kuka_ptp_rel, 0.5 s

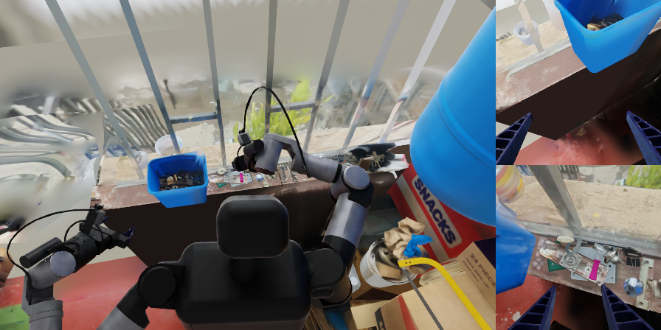R joints -90 -50 59 -101 -73 71 -35, 482 -6 166, 48 35 -81, 38 -91 -17, 49. L joints 66 50 70 -130 124 52 137, 242 421 192, 75 -29 -59, -38 -92 -4, 103. Camera -182 -5 1155, 56 -2 -83, -4 -100 0

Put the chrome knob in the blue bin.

R: PTP_REL {A1 13.06, A2 -8.16, A3 2.85, A4 -10.34, A5 13.89, A6 -3.04, A7 -1.75}
R: GRIP(50.7)
